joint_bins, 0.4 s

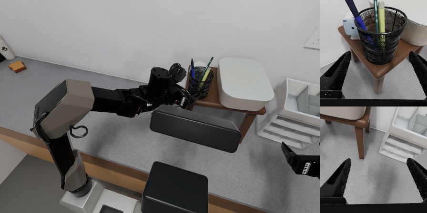R joints -20 51 -42 9 25 -21, 258 -344 316, 89 15 -43, 23 -96 16, 99. L joints -48 98 -70 -19 13 -2, 380 18 327, 82 -51 -25, -53 -85 -1, 99. Camera -46 -6 733, 59 19 -78, 30 -95 0

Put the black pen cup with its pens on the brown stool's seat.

128 128 128 128 128 128 254 125 92 130 162 131 128 255
